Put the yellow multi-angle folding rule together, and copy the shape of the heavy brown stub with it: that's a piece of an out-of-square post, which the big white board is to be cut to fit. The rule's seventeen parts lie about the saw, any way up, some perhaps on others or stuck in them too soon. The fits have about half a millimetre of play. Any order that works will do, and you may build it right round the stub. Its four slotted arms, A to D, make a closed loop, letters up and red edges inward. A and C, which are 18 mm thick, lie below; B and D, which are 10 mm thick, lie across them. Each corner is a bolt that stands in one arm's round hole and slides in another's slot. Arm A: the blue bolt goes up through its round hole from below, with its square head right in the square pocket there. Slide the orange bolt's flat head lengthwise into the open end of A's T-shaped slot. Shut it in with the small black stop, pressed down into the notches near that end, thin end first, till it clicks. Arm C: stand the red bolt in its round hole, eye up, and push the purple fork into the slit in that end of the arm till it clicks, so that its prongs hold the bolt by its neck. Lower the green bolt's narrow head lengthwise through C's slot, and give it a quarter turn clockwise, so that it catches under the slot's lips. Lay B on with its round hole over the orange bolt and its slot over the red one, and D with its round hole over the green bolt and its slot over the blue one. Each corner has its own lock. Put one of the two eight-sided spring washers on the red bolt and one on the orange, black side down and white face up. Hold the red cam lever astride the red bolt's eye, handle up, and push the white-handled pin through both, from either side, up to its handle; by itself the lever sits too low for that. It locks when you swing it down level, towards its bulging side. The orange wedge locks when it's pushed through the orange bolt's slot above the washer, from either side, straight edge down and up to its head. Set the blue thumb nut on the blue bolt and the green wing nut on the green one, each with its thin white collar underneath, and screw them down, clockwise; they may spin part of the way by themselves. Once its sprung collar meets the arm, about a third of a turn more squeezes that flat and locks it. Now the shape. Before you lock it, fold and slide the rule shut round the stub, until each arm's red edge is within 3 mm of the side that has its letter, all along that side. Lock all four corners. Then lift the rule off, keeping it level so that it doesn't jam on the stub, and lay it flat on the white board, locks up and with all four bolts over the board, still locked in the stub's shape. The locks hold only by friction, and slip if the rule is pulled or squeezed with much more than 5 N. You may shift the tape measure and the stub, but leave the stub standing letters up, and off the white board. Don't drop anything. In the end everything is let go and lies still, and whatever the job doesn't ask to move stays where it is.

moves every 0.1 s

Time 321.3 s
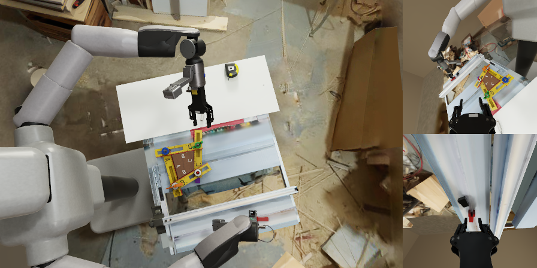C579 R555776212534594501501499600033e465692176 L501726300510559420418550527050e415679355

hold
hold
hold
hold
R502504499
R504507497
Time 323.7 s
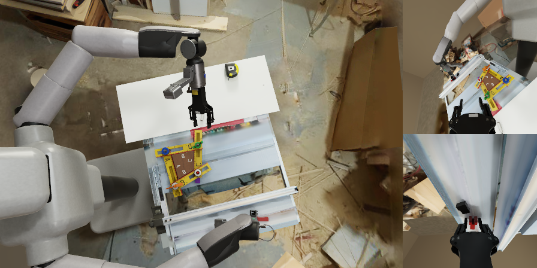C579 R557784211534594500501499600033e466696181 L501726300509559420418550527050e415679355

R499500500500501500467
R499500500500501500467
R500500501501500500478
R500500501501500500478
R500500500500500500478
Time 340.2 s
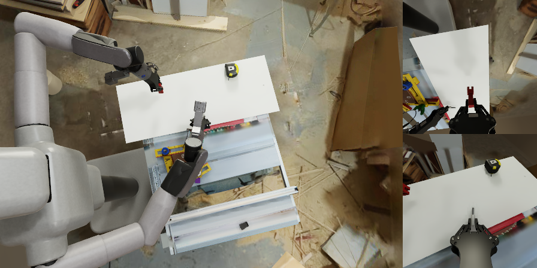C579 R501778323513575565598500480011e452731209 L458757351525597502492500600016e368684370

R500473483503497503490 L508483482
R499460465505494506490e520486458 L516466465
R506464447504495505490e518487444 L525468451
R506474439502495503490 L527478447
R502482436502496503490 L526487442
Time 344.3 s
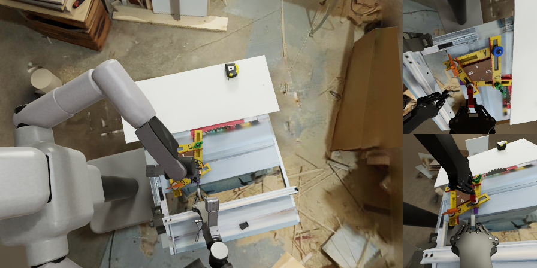C579 R496770240475563574596526510011e445718148 L497761260521598500501500600016e437667320

hold
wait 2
L500502500
L500505500
L500506500
L499507500
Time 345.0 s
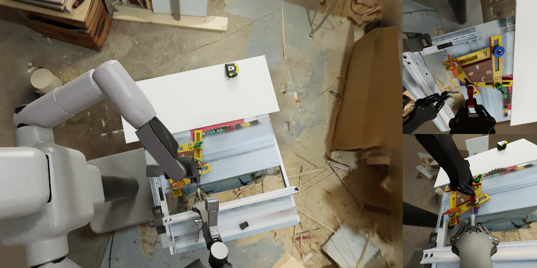C579 R496770240475563574596526510011e445718148 L496762260521598500501500600016e437668320

L500504499
hold
hold
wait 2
R499502504499503501490
R498503508498505501490
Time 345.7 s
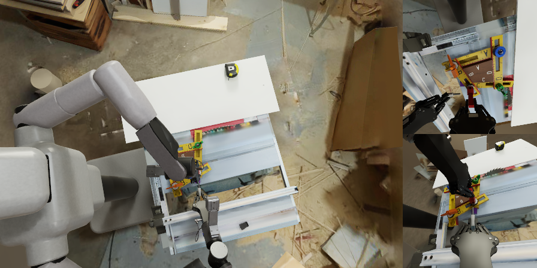C579 R497770241478564574596526507011e445718148 L496763260521598500501500600016e437668319

R495505507498504501490
R496504504
R497504503499502501490
R498504504498503501490e501494497
R496504505498503501490e501494497
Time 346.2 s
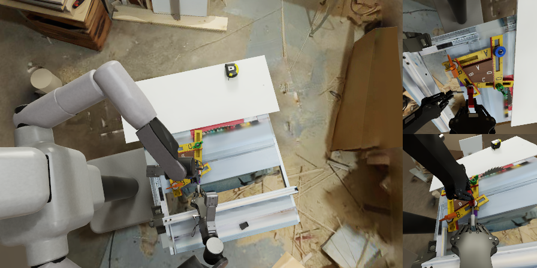C579 R496772244481565574596527501011e445718147 L496763260521598500501500600016e437668319

R497504504498503500490
R498503504
R497503501
R498503500
R498503500
R498502500
R499502500
R499502500
R499502500
R498502500
R498502500
R499502500
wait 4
R498502501498500500490
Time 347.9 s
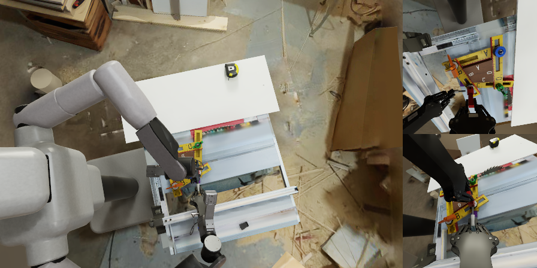C579 R495772245483566573596527498011e444718147 L496763260521598500501500600016e437668319

R498503501
R499501502
hold
hold
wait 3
R502499501
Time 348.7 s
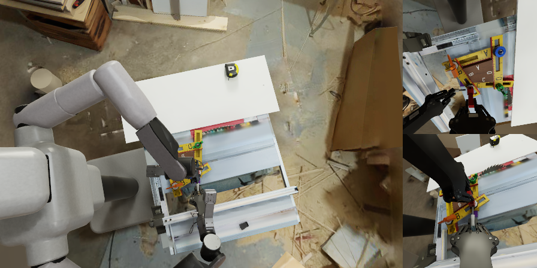C579 R495773245483567572596527498011e445718147 L496763260521598500501500600016e437668319

hold
hold
hold
hold
R499500502
R499500504501500501490
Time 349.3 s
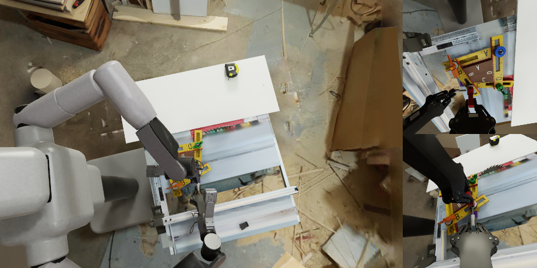C579 R495773246483567572596527498011e445718148 L496763260521598500501500600016e437668319

R499500505
R499500505
R499500505
R500500505
R500500503
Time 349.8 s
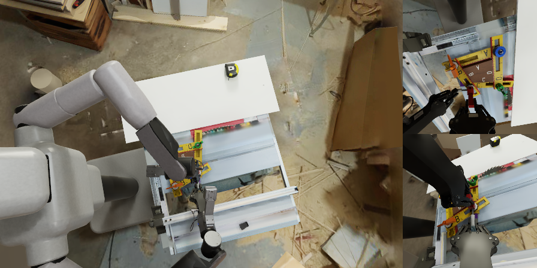C579 R495773248482566573596528498011e446718149 L496763260521598500501500600016e437668319

Le500504504
Le500504504
hold
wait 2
R500500502
R500499503 L499500500
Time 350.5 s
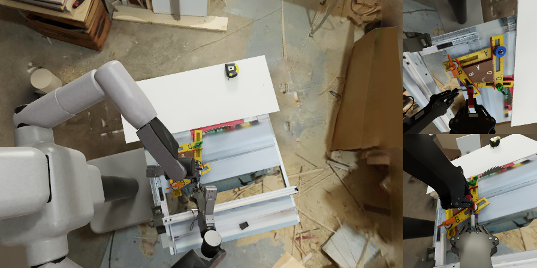C579 R495773249482566573596528498011e446718149 L496763260521598500501500600016e437669320

R500499504
R500500504
R500500504
R500500503
R500500502
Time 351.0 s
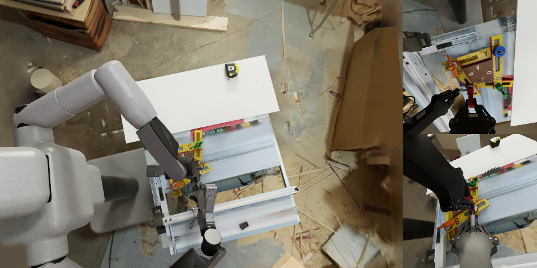C579 R495773250482566573596528498012e446719150 L497763260521598500501500600016e437669320

L500500500
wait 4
R500501501 L499500499
R500501502501499500490
R500501503
R499501504 L499501498
R500500504
R500500503
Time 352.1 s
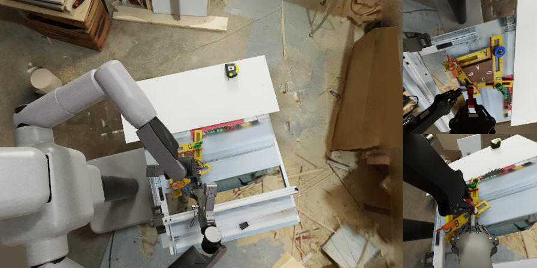C579 R495773252482565574596528499011e447719151 L496763260521598500501500600016e437669320

R500500502
L500500500
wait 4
R500500500501500501490
R500500501502501501490 L500500499
R500500502
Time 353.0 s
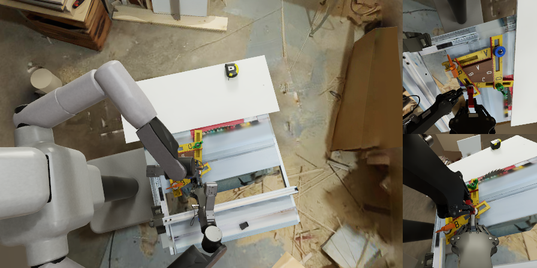C579 R495773253481564574596529499012e447720152 L496763260521598500501500600016e437669320

R500500502
R500500502
R500500502
L500500501
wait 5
L500500500500500499509
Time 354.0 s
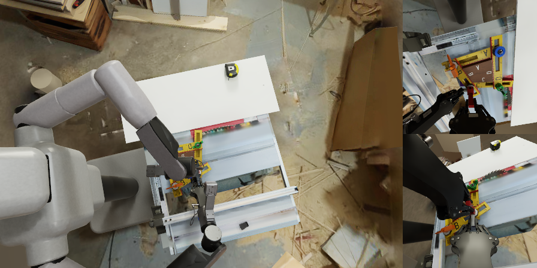C579 R495773254482564575596529499012e447720152 L497763260521598500501500600016e437669320

hold
hold
hold
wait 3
L495501500500500503500
L491501500500500505500
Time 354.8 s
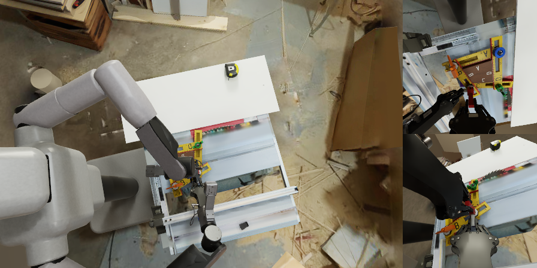C579 R495773254482564575596529499012e447720152 L495763260520598500500500600016e437669320

L489502500500500506500
L490502500500500505500
L491503500500500505500
L491504500500500505500
L493503500500500504500
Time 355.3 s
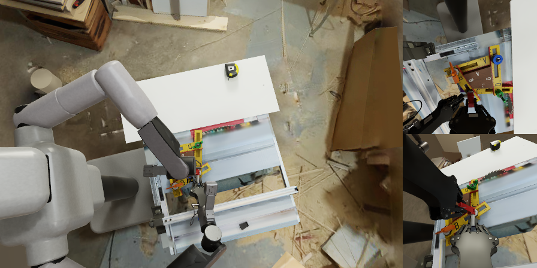C579 R495773254482564575596529499012e447720152 L491764260511599500500500600016e438670320

L493504500500501504500
L493505500501501504500
L492505500501500504500
L495504500
L497503499
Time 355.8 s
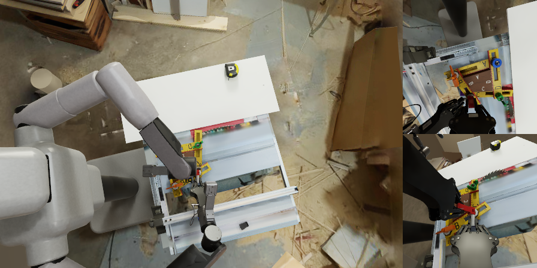C579 R495773254481564575596529499012e447720152 L489765260507600500500500600016e438670319

L498502499
L498502500
L498502500
L498502500
L498502500
L498502500
L499502500
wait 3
L499501500500500500490
hold
hold
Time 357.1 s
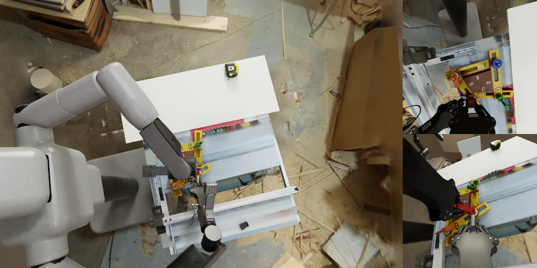C579 R495773254482564575596529499011e447720152 L488766260506600500500500600016e438670320

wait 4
L497503500500500494490
L495506500500500487490
L492508500500501485490
L491509501500501485490
L491510501500501486490
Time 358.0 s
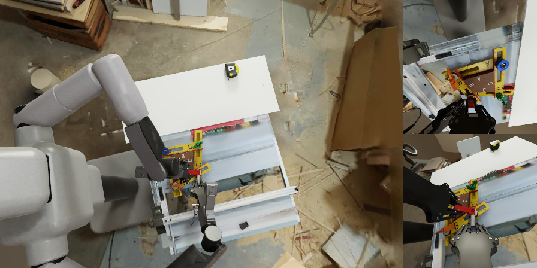C579 R495773253482564575596529498011e447720152 L487768260531595500500500600016e435669325

L491512501500501486490
L491513501500500486490
L492514501500500486490
L493515501501501487490
L493515501501501489490
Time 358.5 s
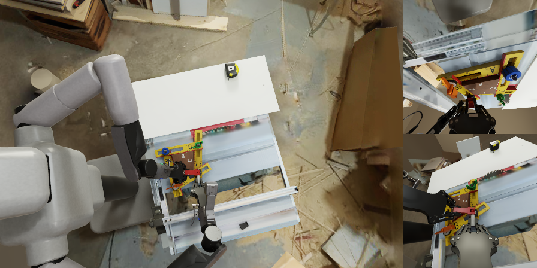C579 R496773253482564575596529498011e447720152 L485771260556583500500500600016e435670327

L494513501501501492490e504513498
L496510501501500492490e504513498
L497510501500500491490
L497510501500500491490
L497508501501500496490
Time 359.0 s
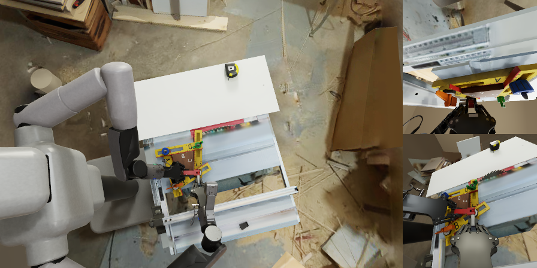C579 R495773253482564575596529498011e447720152 L485775260569573500500500600016e437675324

L497506501
L499502501
L499502501
L499502501
L499502501
L499502501
L499502501
L499502501
L499502501
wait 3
R501500500500500500514 L499501501500501500514
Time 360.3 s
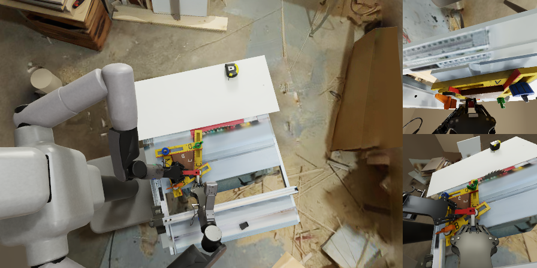C579 R495773254482564575596529499012e447720152 L484776260568573500500500600017e438675324

R501500500500500500513 L499501501500501500513
R501500499500501500510 L501499500500500500510
R502500498 L502499503
R502500497 L502500504
R503500497 L502500504
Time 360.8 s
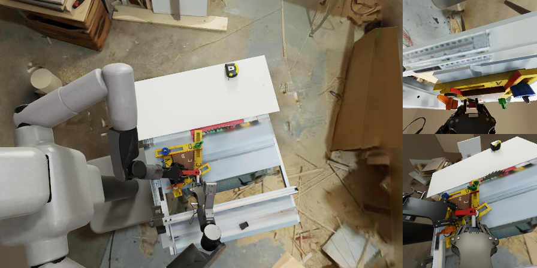C579 R495773254482564575596529499022e447720152 L484776259568573498502500600026e438675324

R503499497 L502500504
R503499497 L502500504
R503499497 L502500504
R503499497 L502500504
R503499497 L502500504
R502500497 L502500504
R501500498 L502500504
L502500504
L502500504
L502500504
L502500504
L502500504
L502500504
L502500504
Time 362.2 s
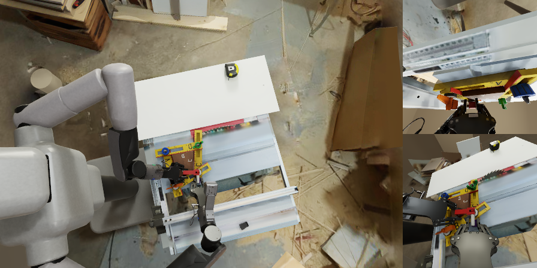C579 R495773254482564575596529498022e447720152 L484776259568573498502500600026e438675324

R501497499500499500512 L501497504
R501494497500499500512 L499493505
R504489495499500499507 L497488505
R504486494 L497482503
R504484494498494493500 L498479502
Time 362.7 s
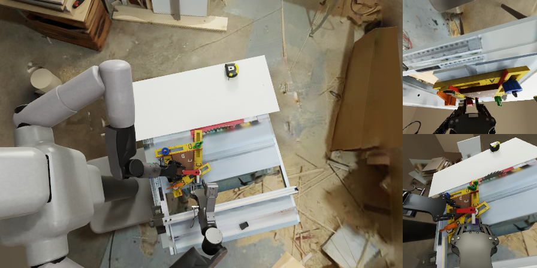C579 R495769251481565574596528500033e447718151 L481773262567574500501499600027e436672327

R504485493495487487500 L498479502
R508484490493482483500 L502469510496492508500
R512482488492480480500 L506460519494485518500
R517484483492479479500 L527456532491481519500
R519485480492477479500 L537465544491480520500
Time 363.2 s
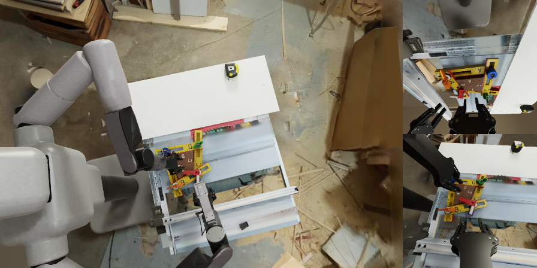C579 R500763244481580557595499532033e452709152 L481761272541591505481503598027e429667336

R523488476491478478500e510470502 L543482552492478521500
R524490475491478478500e507469500 L543495551492479521500e503505498
R528492469490478478500 L533514538493480520500e515512486
R529494469491478479500 L524526528495481519500
R529497469492479479500 L512525513498490511500
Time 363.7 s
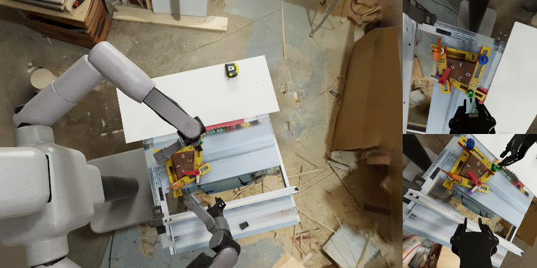C579 R512760229496593537567475570033e455698152 L495766289503600500449501586027e431672335

R529500468491479479500e497481493 L508516507500496502500
R528502468491478479500e496481491 L503506501e503492492
R529502468491478478500 L503500502e501486491
R527505470491478479500 L505495504
R524508472491478480500 L504495503
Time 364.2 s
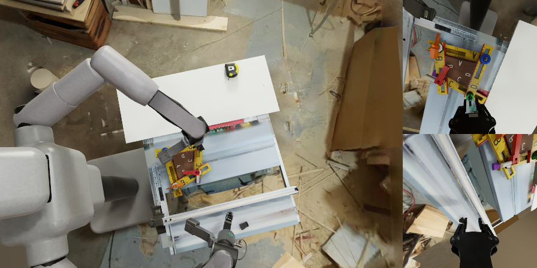C579 R527762214521595525522471593033e452694147 L495770290501600500448500585027e433671332

R522510476491478480500 L503497502
R519514478491478480500 L503497501e500492495
R514517483491478481500 L503497501e500491495
R511519485491478481500 L504496503
R507522490492478481500 L503496502
